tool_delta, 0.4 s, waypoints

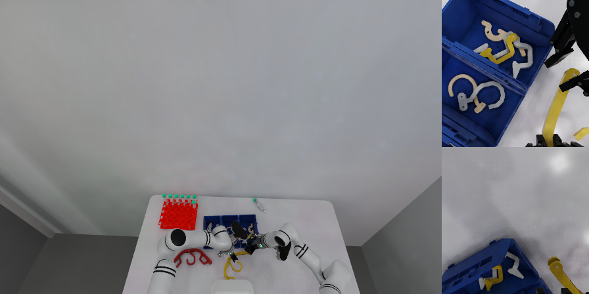R 114 1208 436, -38 90 19, -49 -2 -87, 25. L 34 1241 403, 15 98 9, 56 -1 -83, 12. Camera 1317, -1 73 68, 100 2 0

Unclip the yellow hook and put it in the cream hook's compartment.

R505559503500497491501 L500500500500500500488
